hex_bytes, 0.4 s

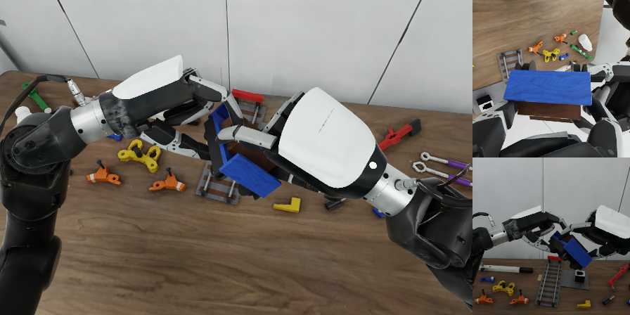R 14 417 219, -55 74 38, -74 -64 19, 76, tips -13 105 181, -11 204 173, -12 129 110, -34 125 105, -51 127 109. L -19 409 242, 71 46 -54, 69 -61 40, 38, tips 54 126 171, 50 186 164, 41 132 105, 62 128 97, 78 128 96. Camera 759, -1 88 47, 100 1 0

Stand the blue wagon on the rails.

7FF8027FD7FE7FF800B208008008008008008008008008008008008008008008007FE7F97577F78028038DE8037F380280380C801800800800800800800800800800
